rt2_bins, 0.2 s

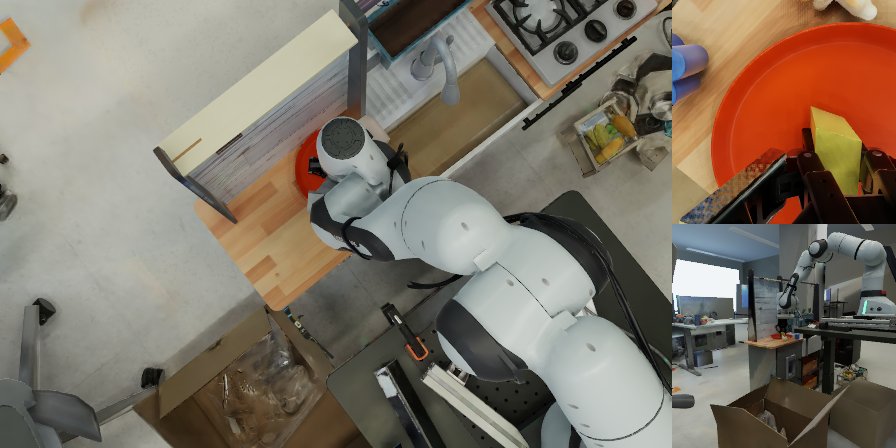R 628 59 19, -2 0 -100, 63 78 -1, 26. Camera 464 190 1400, 6 -4 -100, -58 -82 0

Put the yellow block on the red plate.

0 126 128 131 128 130 128 255
